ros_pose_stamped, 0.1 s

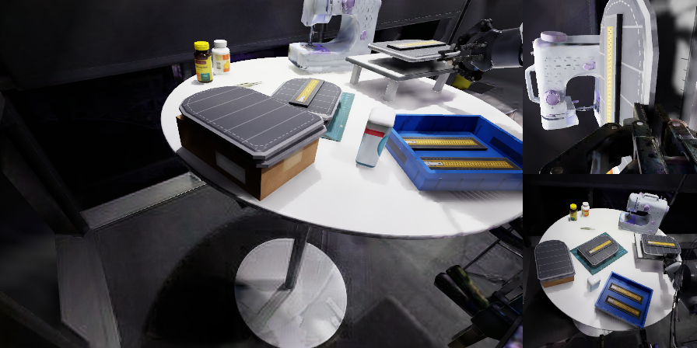R 616 -263 121, 94 -10 -33, -32 3 -95, 14. Camera 289 508 273, 64 -44 -63, -54 -84 4
pose: {position: {x: 0.6158, y: -0.2629, z: 0.1205}, orientation: {x: -0.544, y: 0.606, z: -0.432, w: 0.387}}
gripper: {position: 0.0137}

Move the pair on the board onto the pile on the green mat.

pose: {position: {x: 0.6148, y: -0.2617, z: 0.1208}, orientation: {x: -0.546, y: 0.605, z: -0.431, w: 0.388}}
gripper: {position: 0.0003}
